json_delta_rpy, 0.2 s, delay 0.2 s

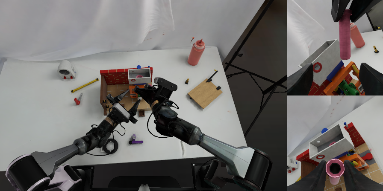R 327 -40 301, 82 18 -54, -17 -83 -53, 23. L 310 36 250, 80 -60 -7, -54 -66 -52, 61. Camera -7 -10 940, 42 0 -91, -3 -100 -1

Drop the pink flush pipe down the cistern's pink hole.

{"right": {"position": {"x": 14.4, "y": 5.8, "z": 14.5}, "rotation": {"roll": -4.8, "pitch": 0.3, "yaw": 2.2}, "grip": 0.00}, "left": {"position": {"x": 10.5, "y": 14.1, "z": -14.4}, "rotation": {"roll": 4.8, "pitch": 0.1, "yaw": 3.8}, "grip": 0.62}}
